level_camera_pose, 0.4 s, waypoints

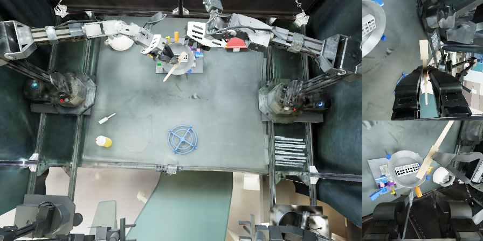R 32 733 411, -52 82 23, -85 -53 -2, 32. L -20 769 359, 81 54 -24, 47 -83 -28, 6. Camera 1016, 0 98 18, 100 0 0
R508683353448582523415447498032 L495692340581554476547417472006

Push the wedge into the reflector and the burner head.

R507681352445581520418443508032 L494686344581553477547416471000
